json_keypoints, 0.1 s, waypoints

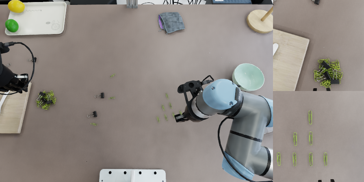R 320 -223 60, 0 0 -100, 26 -97 0, 18. L 422 427 143, 0 0 -100, 25 -97 0, 18. Camera 181 -11 785, 34 -1 -94, -1 -100 1
{"right": {"points": [320.1, -223.4, 180.3, 315.5, -204.5, 60.4, 325.4, -241.5, 60.3]}, "left": {"points": [421.5, 427.2, 263.2, 426.7, 408.9, 143.2, 417.1, 445.8, 143.2]}}

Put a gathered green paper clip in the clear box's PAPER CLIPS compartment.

{"right": {"points": [321.1, -215.1, 173.3, 316.7, -197.4, 53.2, 326.3, -233.7, 53.4]}, "left": {"points": [422.4, 427.4, 263.5, 427.0, 409.7, 143.4, 417.6, 446.1, 143.6]}}
